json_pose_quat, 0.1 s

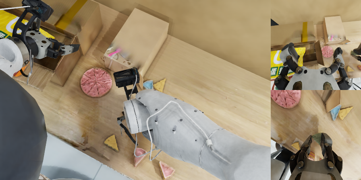R 419 -15 54, 26 25 -93, 70 -72 0, 29. L 465 253 215, 82 -10 -56, -12 -99 0, 120. Camera 154 -152 965, 33 18 -93, 48 -88 0
{"right": {"position": [0.419, -0.015, 0.054], "rotation": [0.067, -0.911, -0.372, -0.168], "gripper": 0.029}, "left": {"position": [0.465, 0.253, 0.215], "rotation": [0.029, 0.881, -0.052, 0.470], "gripper": 0.120}}

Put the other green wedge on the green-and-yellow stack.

{"right": {"position": [0.391, -0.012, 0.061], "rotation": [0.070, -0.910, -0.372, -0.168], "gripper": 0.021}}
